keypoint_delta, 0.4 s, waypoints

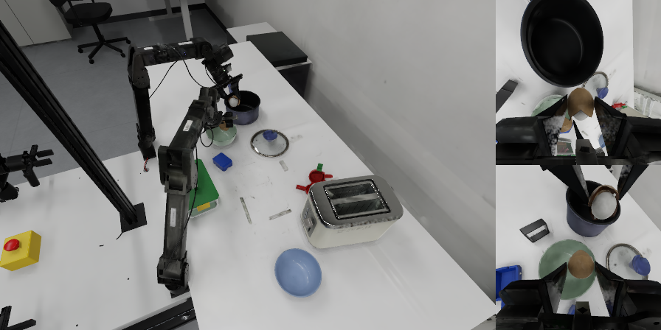R -102 694 786, 26 77 59, 97 -23 -13, 48. L -62 647 894, 47 87 -15, 86 -48 -15, 48. Camera 798, 0 78 63, 100 0 0

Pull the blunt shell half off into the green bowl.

R502504508534496489451518501 L500500500463520507537478494
